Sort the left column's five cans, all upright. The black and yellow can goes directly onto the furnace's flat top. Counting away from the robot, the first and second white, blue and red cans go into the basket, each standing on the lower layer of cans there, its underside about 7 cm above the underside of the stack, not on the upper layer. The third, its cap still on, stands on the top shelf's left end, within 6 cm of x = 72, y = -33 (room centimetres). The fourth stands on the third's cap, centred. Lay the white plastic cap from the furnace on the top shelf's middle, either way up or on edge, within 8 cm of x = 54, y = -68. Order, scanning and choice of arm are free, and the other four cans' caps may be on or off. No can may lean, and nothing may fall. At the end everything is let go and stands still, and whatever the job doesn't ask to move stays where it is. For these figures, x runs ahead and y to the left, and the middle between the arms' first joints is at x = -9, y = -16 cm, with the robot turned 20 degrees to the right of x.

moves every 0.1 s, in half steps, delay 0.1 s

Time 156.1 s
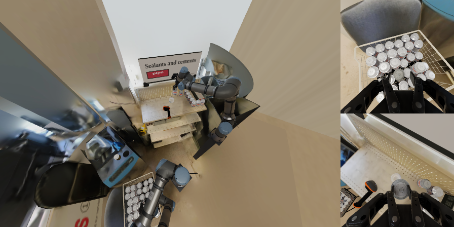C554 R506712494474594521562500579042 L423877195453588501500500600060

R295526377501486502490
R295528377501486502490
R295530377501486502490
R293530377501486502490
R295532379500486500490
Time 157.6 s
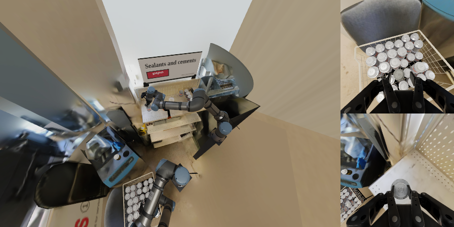C554 R423742445470594515545500589042 L423877195453588501500500600060

R475578487
R486560494
R493546498
R498532499
R498518501
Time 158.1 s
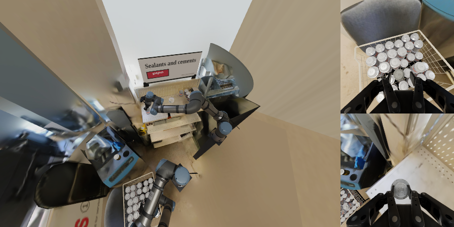C554 R420752443470594515545500589042 L423877195453588501500500600060

R498508501
hold
hold
hold
R501498502501500502518
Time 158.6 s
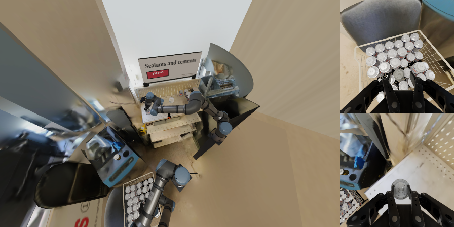C554 R420754443470594515545500589042 L423877195453588501500500600060

R501498502501500502518
R501498502500500500518
R502498501500500500518
R502498501500500500515
hold
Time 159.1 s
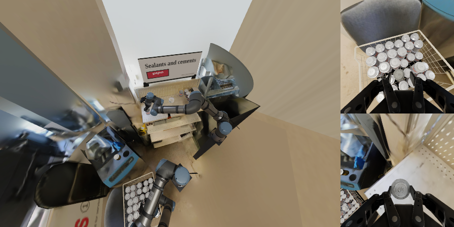C554 R420754443470594515545500589060 L423877195453588501500500600060

hold
R500496500
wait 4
R500488500
R500476500
R522456516500502500500
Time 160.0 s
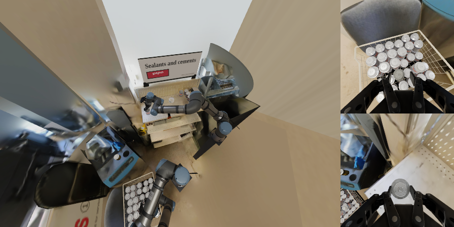C554 R420753443470594515545500589059 L423877195453588501500500600060

R542438533500504500500
R585438564500508500500
R622446592499512498500
R652456612499516498500
R668464626500518500500
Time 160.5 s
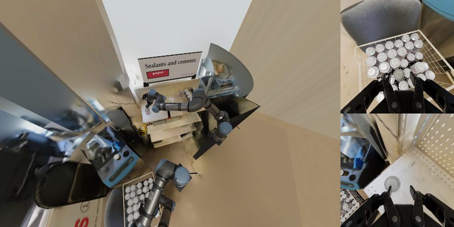C554 R431744452470594517548500587059 L423877195453588501500500600060

R679472633500518500500
R685478638500518500500
R687482639500518500500
R689484639500518500500
R689486639500518500500
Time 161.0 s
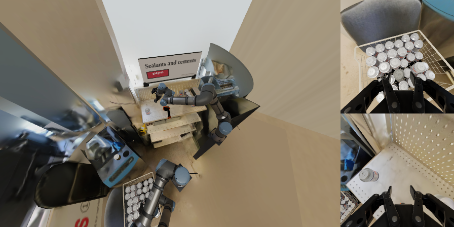C554 R458740473472594519557500582059 L423877195453588501500500600060

R689486639500516500500
R689486639500516500500
R689486639500516500500
R689486639500516500500
R689486639500516500500
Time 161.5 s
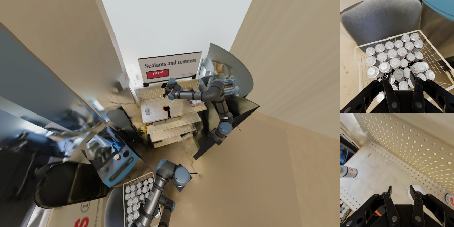C554 R486738494474594522564500577059 L423877195453588501500500600060

R689488639500518500500
R690490641500518500500
R687494639500520500500
R686498637500520500500
R673504627500518500500
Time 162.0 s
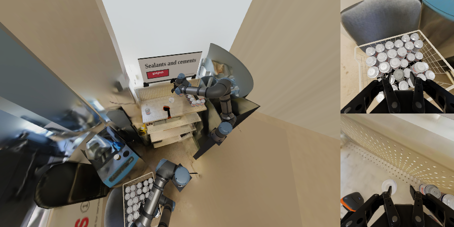C554 R514736515476594525571500571059 L423877195453588501500500600060

R660510618500514500500
R635518599500510500500
R611528583500506500500
R579532559
R552534540
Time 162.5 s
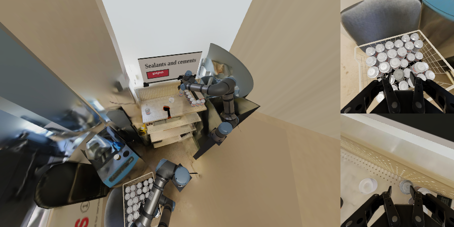C554 R536738531478594526575500566059 L423877195453588501500500600060

R530528524
R517520514
R508514506
R503510503
R502508499
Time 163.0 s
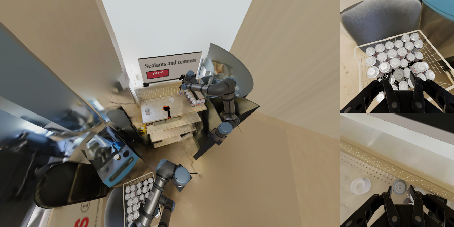C554 R539741534477594527575500566059 L423877195453588501500500600060

R500508500
R500504500
hold
hold
hold
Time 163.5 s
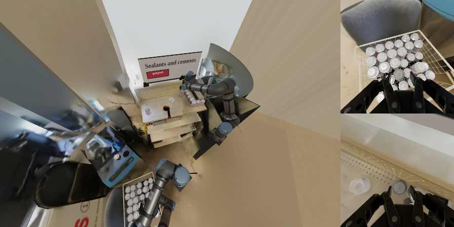C554 R540742534478594526575500566059 L423877195453588501500500600060

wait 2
R499508498
R499518498
R499534498
R499550498
R499560498
R498564499
R498558499
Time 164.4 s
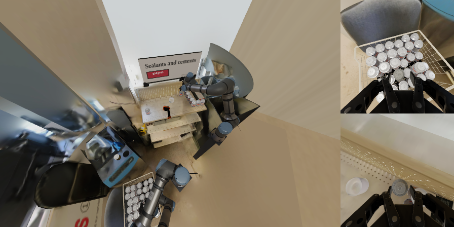C554 R540748534478594526575500566059 L423877195453588501500500600060

R499548498
R499534498
R499520498
R499512498500500500467
R499506498500500500467
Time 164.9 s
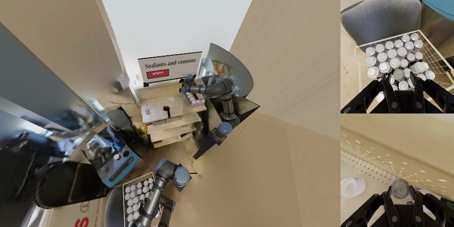C554 R540753534478594526575500566059 L423877195453588501500500600060

R499504498500500500467
R498502501
R498502501500500500477
R498500501500500500485
R500500500500500500485
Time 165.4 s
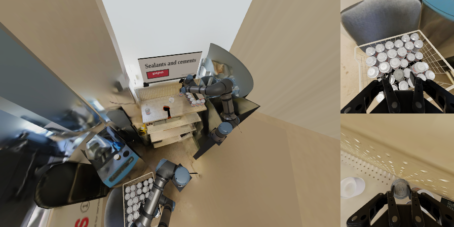C554 R539753534477594526575500566041 L423877195453588501500500600060

R500500500498500501485
R500488500
R500474500498498501490
R486440490500494500490
R473404481500492500490
R433380452502488499490
R397370425500484500490
R364380397500480500490
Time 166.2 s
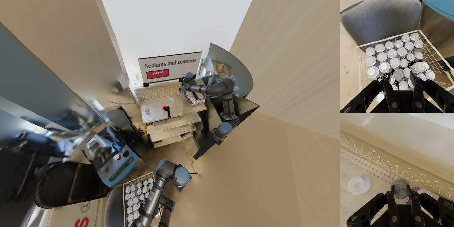C554 R535743530477594524573500569041 L423877195453588501500500600060

R342392381501478502490
R326408369502478501490
R318422363502478501490
R314434358502478501490
R312444357500480500490
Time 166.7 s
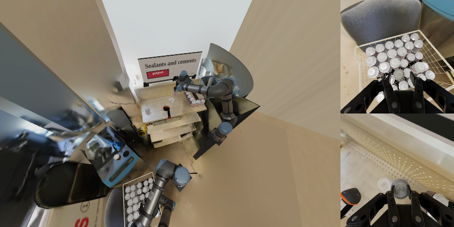C554 R510730511474594522564500576041 L423877195453588501500500600060

R311448355500480500490
R309452354500480500490
R309458354500480500490
R309462354500480500490
R309466354500478500490
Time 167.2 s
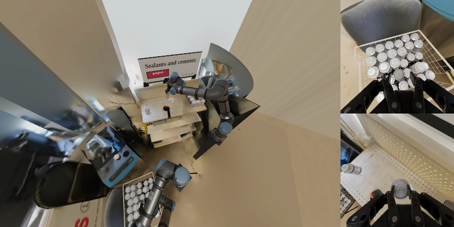C554 R481723489472594519556500583041 L423877195453588501500500600060

R311470355501476502490
R322478362501478502490
R335484371501480502490
R360496392500486500490
R382506409500492500490
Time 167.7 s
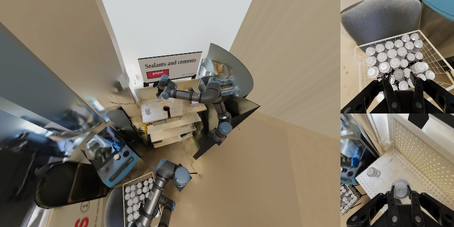C554 R454720469470594515546500589041 L423877195453588501500500600060

R415516434
R442520455
R465516475
R481510487
R490504495
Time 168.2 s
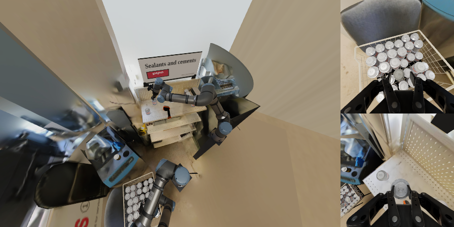C554 R444723461470594515545500589041 L423877195453588501500500600060

R493498498
R496496499
R496496501
R498496501
hold
hold
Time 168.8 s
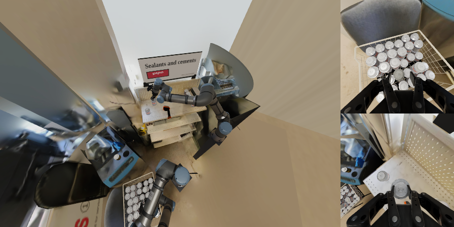C554 R443723460470594515545500589041 L423877195453588501500500600060

hold
R491498492
R481500485
R452502465
R427506445
R404508427
R388510415
R393516418
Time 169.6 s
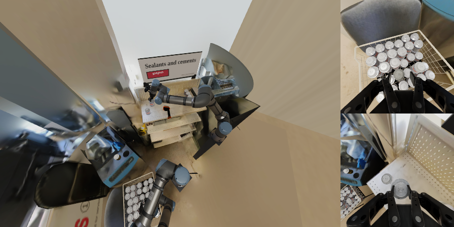C554 R433723453469594515545500589041 L423877195453588501500500600060

R401522424
R426530443
R450536459
R470538476
R485538486
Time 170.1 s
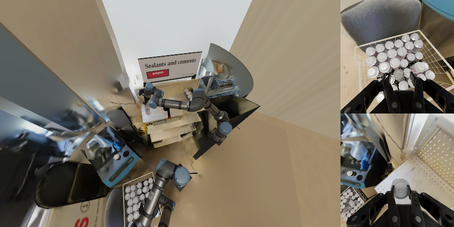C554 R421727444469594515545500589041 L423877195453588501500500600060

R492528494
R497520497
R499516498
R502512499
R502508499
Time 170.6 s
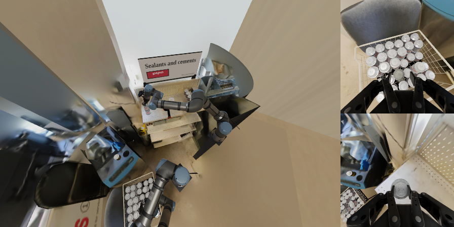C554 R420730443469594515545500589041 L423877195453588501500500600060

R502508499
R502506499
R502504499
hold
hold
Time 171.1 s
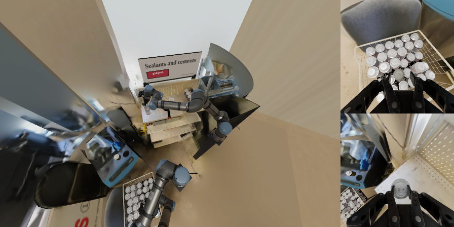C554 R420731443470594515545500589041 L423877195453588501500500600060

hold
hold
R500498500502500499518
R500498500502500499518
R500498500502500499518
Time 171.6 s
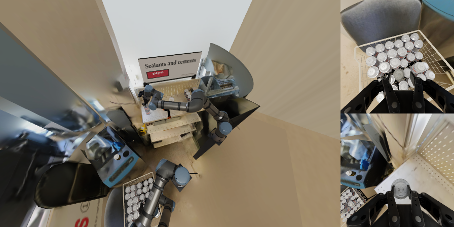C554 R420731443470594515545500589041 L423877195453588501500500600060

R500498500500500500518
R500498500500500500515
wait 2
R500488500
R498478501
R504448499
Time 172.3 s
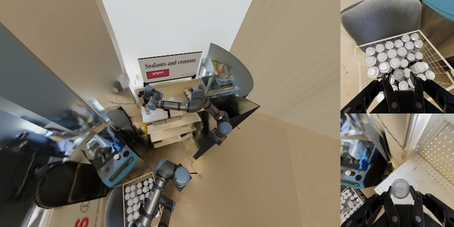C554 R420730443470594515545500589059 L423877195453588501500500600060

R507422496
R524404489
R540394479
R547402475
R551414474
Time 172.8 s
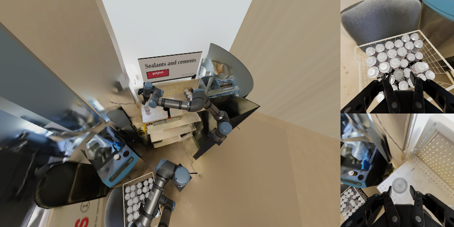C554 R423718442470594515545500589059 L423877195453588501500500600060

R544436478
R535454483
R524470489
R515484493
R510492497
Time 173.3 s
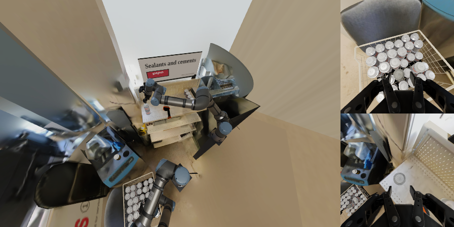C554 R428710439470594515545500589059 L423877195453588501500500600060

R504498499
R502500499
hold
hold
hold
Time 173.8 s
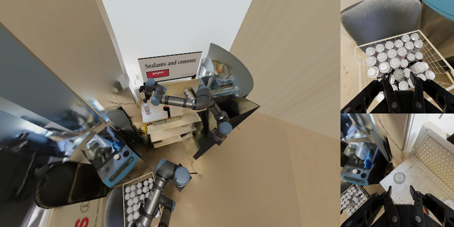C554 R429709439470594515545500589059 L423877195453588501500500600060

hold
hold
hold
hold
hold
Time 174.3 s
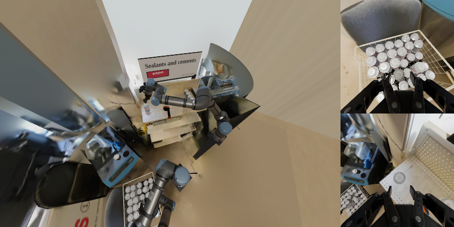C554 R429709439470594515545500589059 L423877195453588501500500600060

hold
hold
hold
hold
hold
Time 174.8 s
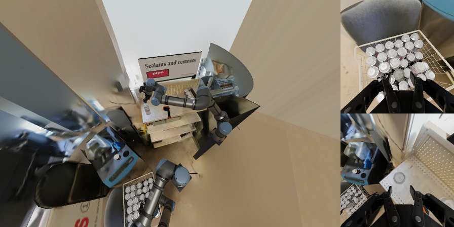C554 R429709439470594515545500589059 L423877195453588501500500600060

done
